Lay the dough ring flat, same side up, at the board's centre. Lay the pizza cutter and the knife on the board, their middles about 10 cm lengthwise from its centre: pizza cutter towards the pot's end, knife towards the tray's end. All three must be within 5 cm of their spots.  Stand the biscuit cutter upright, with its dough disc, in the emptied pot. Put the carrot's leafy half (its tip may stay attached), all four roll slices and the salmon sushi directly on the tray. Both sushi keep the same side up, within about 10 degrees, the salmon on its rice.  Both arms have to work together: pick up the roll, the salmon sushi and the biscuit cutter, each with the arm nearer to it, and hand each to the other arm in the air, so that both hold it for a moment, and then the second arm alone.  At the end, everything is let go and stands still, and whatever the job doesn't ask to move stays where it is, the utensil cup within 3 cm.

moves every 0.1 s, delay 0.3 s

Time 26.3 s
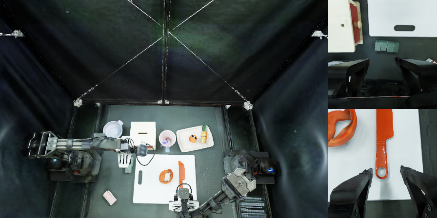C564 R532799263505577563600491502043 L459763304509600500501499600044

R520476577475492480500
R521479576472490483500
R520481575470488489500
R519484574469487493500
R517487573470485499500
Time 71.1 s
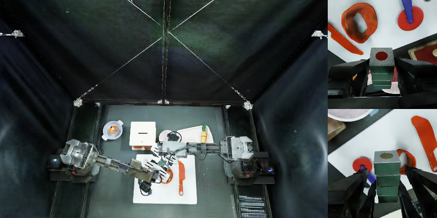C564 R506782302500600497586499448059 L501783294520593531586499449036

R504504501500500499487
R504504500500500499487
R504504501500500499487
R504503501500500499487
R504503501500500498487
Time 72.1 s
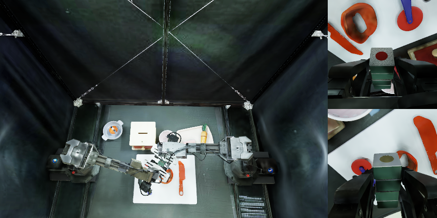C564 R506783302499600497586499449037 L501783294519593531586499449036

R503502501 L500500500501500500524
R503502501 L500499500500500500524
R503502501 L499500499500500501516
R503502501 L499502499
R503502501 L499501498
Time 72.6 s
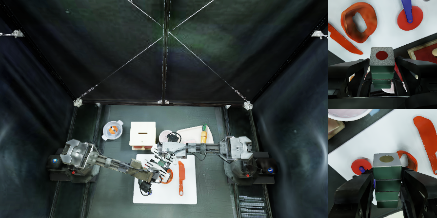C564 R506783302499600497586499449037 L501783295519593531586499449050

R503502501 L498503499
R503502501 L498503499
R504502502 L498501497
R505502503 L497499496500501501500
R506501508 L496492491
R509501513 L494486487500501500500
R520499519500503499500 L485475484
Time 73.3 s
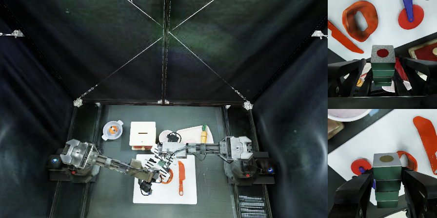C564 R506784302500600497586499449037 L502782295520593531586499449059

R529494523500506499500 L476468484
R545493523500512500500 L459469488
R557494520500517500500 L444475492
R567499524500524500500 L432482497
R572503529500528500500 L426488500
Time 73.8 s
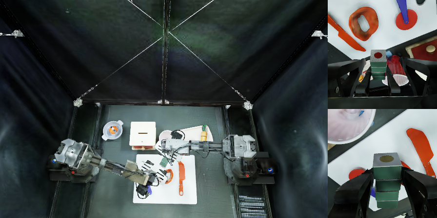C564 R513785307502600497584497446037 L497773290521593531585498448059

R567508540500531501500 L435495503500500503500
R560512549500533501500 L445500504501500503500
R550517559501531500500 L462504504501499504500
R544519562500529500500 L475506503501499504500
R535523557501523500500 L486507501501500503500
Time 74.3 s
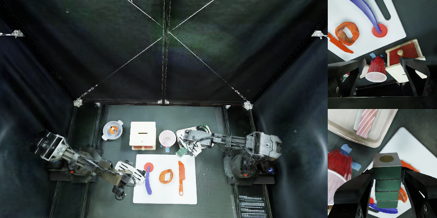C564 R542785322499600498555498416037 L469764289522593530585496448059

R530527550500519500500 L492507501501500503500
R520529534500512499500 L493507500501500503500
R514527523500508499500 L494507499
R508520511499504499500 L495507500
R505513505 L495508500501500503500
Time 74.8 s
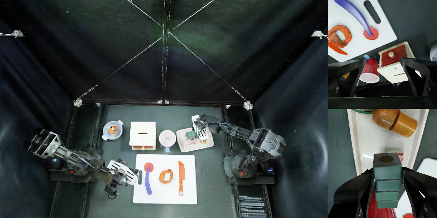C564 R554792344497600500526501403037 L465764290522593530586497448059

R505508502 L495507500501499503500
R505506500 L495507500
R505505499 L495508500501500503500
R505505499 L495507500
R506505499 L495507500
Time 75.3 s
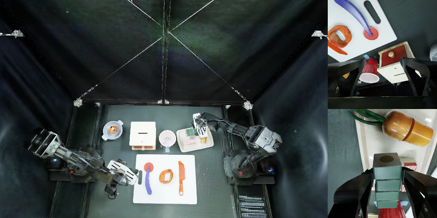C564 R555797349497600500522501402037 L464764290521593530586497448059

R505504500 L496507500
R505504499 L496507499
R505505499 L495507500
R506505499 L495507500501500503500
R505504499 L495508500501500503500
R505504499 L495507500
R505504499 L495507500
R505505499 L495507500
R505505499 L495507500
R505505499 L495508500501500503500
R505504500 L495507500
R505505499 L496506500
R505505499 L496506500
R505504500 L497506500
R505505499 L497506500
R505504500 L497505500
R505505499 L497505499
R505504499 L497505499
R505504499 L497505499
R505505499 L497506500
R507508498 L497505500
R508511497 L497505500
R509518496498501498500 L497505500
R509524495497501497500 L497505499
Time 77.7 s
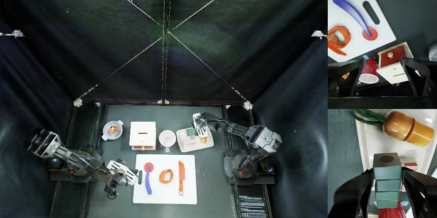C564 R555797349497600500522501402037 L464764290521593531586498448059

R508528496498501497500 L497505500
R507530497 L497505499
R506526498 L497505499
R505519499499501499500 L497505500
R505513499499501499514 L497505500
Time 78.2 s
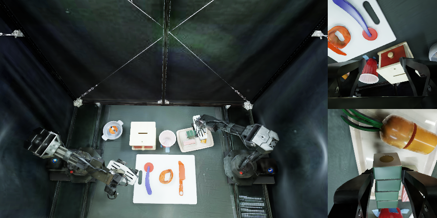C564 R556806348498600500522500402037 L464764290521593531586498448059

R505509499499501499514 L497506500
R505505498499501499510 L497505500
R506503498 L497506500
R505493500499501500500 L498505500
R505483501500501500500 L497505500
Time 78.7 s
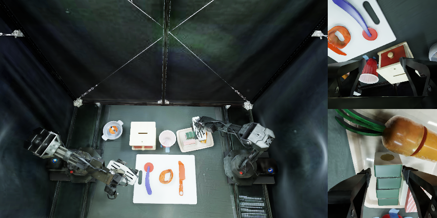C564 R556809348497600500521501402050 L464764290521593531586498448059

R511467505 L497505500
R517457508501502500500 L497506500
R533455508 L497505499
R547459504500502499500 L497505500
R553473497499502498510 L498505500
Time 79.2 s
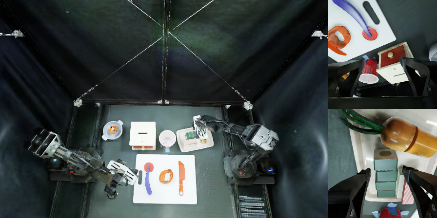C564 R558800349497600500521501402050 L464764290521593531586498448059

R553486490498502497510 L497506500
R540496489497501497506 L497506500
R529500491498500498500 L497505499
R516503494 L497505499
R509504496 L497505500
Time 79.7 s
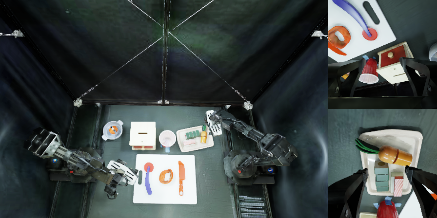C564 R576787349497600501521502402059 L464764290521593531586498448059

R506505497 L498505500
R505504498 L497505500
R505504498 L497505500
R504504498 L497505499
R504503499 L497506500
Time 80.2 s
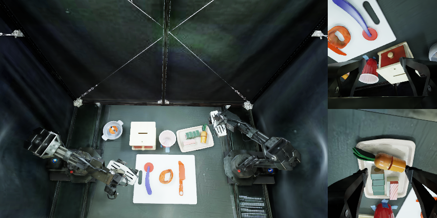C564 R579787348497600501522501402059 L464764290521593531586498448059

R503503498 L497505499
R503503499 L497505499
R503503499 L497505499
R503503499 L497506500
R503504498 L498505500
R503503498 L497505500
R503503498 L498505500
R503503498 L498505500
R503503499 L498505500
R503503499 L497505500
R503503498 L498505500
R503503498 L498504500
R503503498 L498503500
R503503498 L499503499
R503503499 L499503500
R503503499 L499503500
R502503499 L499503500
R503503499 L499503500
R503503499 L499503500
R503503499 L499503500
R503503499 L499503500
R503503499 L499502500
R503503498
R503503498
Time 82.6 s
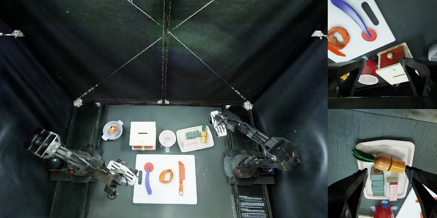C564 R579787348497600501522501402059 L463765290520593531586499448059

R503503498
R503503498
R503503498
R502502499
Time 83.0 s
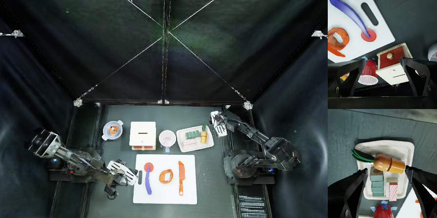C564 R580787348497600500521501402059 L463765290519593531586499448059

done
